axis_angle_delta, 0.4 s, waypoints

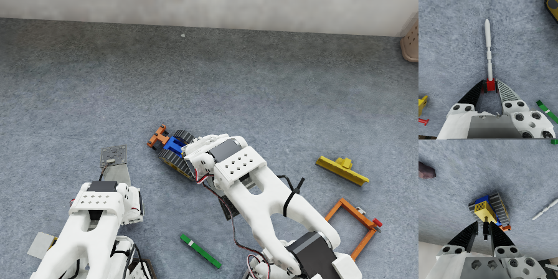R 184 19 70, 35 24 -91, -51 86 3, 8. L 97 111 13, 0 0 -100, 21 -98 0, 11. Camera -2 0 553, 41 -1 -91, 3 -100 3

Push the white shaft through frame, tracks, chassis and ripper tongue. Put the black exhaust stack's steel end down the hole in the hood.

right position: 0.0 0.0 -1.0; rotation: -0.53 0.09 0.84 0.7; gripper: 0.0
left position: 0.0 0.0 0.0; rotation: 0.04 -0.57 0.82 0.5; gripper: 0.0
